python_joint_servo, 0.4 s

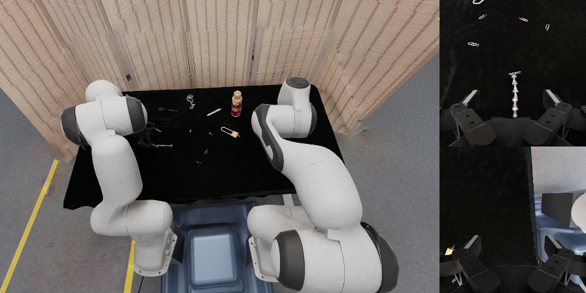R joints -1 -40 1 -154 -1 111 46, 319 -255 288, -5 -2 -100, -100 1 5, 85. L joints 4 26 20 -125 -55 114 108, 474 309 57, 0 -70 -72, -100 0 0, 85. Camera -198 -44 1131, 51 2 -86, 4 -100 0
right.servo_j([-0.012, -0.695, 0.011, -2.690, -0.013, 1.943, 0.796])
right.gripper.move(0.085)
left.servo_j([0.064, 0.454, 0.354, -2.189, -0.952, 1.985, 1.879])
left.gripper.move(0.085)

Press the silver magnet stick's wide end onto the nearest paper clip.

left.servo_j([0.084, 0.336, 0.390, -2.202, -0.858, 1.901, 1.805])
